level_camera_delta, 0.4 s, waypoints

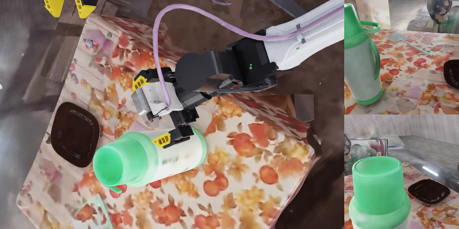R -418 534 -35, -90 -4 -44, -43 -7 90, 94. L -680 563 206, -15 12 -98, -99 1 15, 94. Camera 711, -56 83 -5, 83 56 0

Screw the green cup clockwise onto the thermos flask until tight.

R510498481493487497501 L500500500500500500501
